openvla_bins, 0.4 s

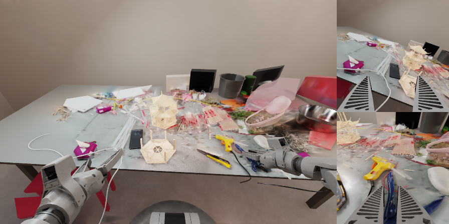R 428 219 732, -22 11 97, 96 -15 24, 34. L -237 168 509, 0 -20 98, 95 -32 -6, 119. Base. Camera 612, 0 -84 -54

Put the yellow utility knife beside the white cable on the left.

130 119 117 126 129 128 77 128 128 128 128 128 128 253 128 128 128
